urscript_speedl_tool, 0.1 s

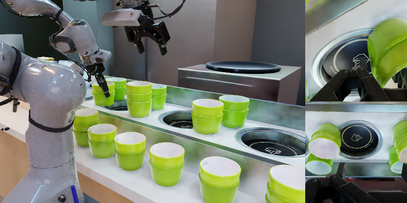R 1 68 837, 29 88 37, -78 0 63, 89. L -220 280 1168, 24 92 29, -40 -18 90, 41. Camera 345, 0 27 96, 100 0 0

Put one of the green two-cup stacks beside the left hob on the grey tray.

speedl(in_tool([0.000, 0.000, 0.000, 0.00, 0.00, 0.00]), a=5) # right
rq_move(0) # right
speedl(in_tool([0.000, 0.000, 0.000, 0.00, 0.00, 0.00]), a=5) # left
rq_move(139) # left
